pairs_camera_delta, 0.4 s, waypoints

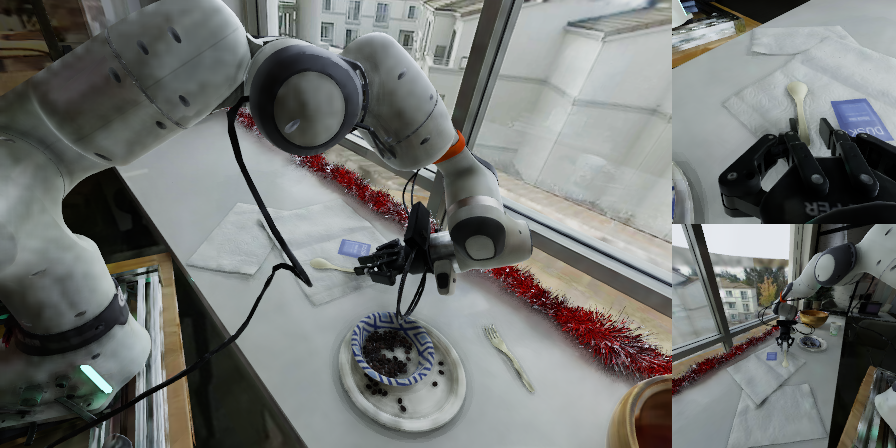R 60 98 772, -87 20 45, 28 -55 79, 33. Camera 558, 8 -80 -59

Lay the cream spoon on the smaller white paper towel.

position x=+0 y=+10 z=+6 rotation rx=+0.1 ry=-0.6 rz=-0.6 grip=+1
